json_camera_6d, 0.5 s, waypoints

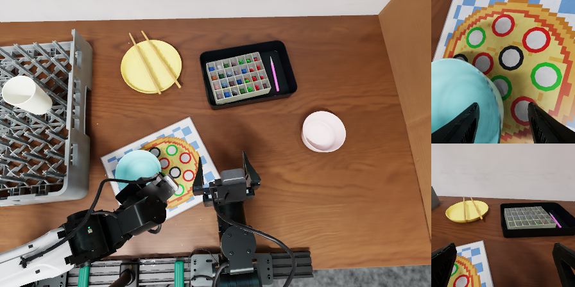R 14 37 541, -14 -92 38, 99 -13 5, 91. L -155 115 642, 20 -30 93, 66 74 10, 45. Camera 699, 2 -27 -96
{"right": {"position": [0.014, 0.037, 0.541], "rotation": [-0.005, -0.379, -0.926, 0.990, -0.130, 0.047], "gripper": 0.091}, "left": {"position": [-0.155, 0.115, 0.642], "rotation": [0.722, -0.597, -0.349, 0.661, 0.744, 0.095], "gripper": 0.045}}

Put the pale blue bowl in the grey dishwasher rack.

{"right": {"position": [0.015, 0.037, 0.541], "rotation": [-0.005, -0.377, -0.926, 0.990, -0.130, 0.047], "gripper": 0.091}, "left": {"position": [-0.159, 0.118, 0.646], "rotation": [0.734, -0.595, -0.327, 0.651, 0.754, 0.089], "gripper": 0.045}}
